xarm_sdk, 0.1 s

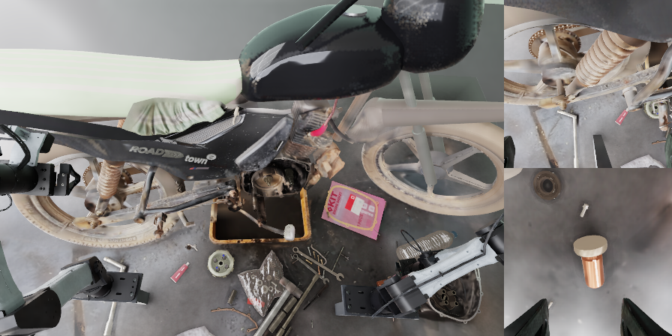R 123 -615 125, 3 -1 -100, -98 -18 -2, 48. L 195 444 706, 48 -1 -88, -1 -100 1, 98. Camera -93 -13 1325, 48 0 -88, 5 -100 2
right.set_servo_cartesian([122.9, -614.6, 125.2, -178.7, -1.0, -79.7])
right.set_gripper_position(418)
left.set_servo_cartesian([195.5, 443.8, 705.6, 179.6, -28.8, -0.3])
left.set_gripper_position(850)

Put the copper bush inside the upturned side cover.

right.set_servo_cartesian([109.7, -589.3, 97.8, -180.2, 1.3, -73.6])
right.set_gripper_position(415)
left.set_servo_cartesian([195.6, 443.8, 705.7, 179.6, -28.8, -0.3])
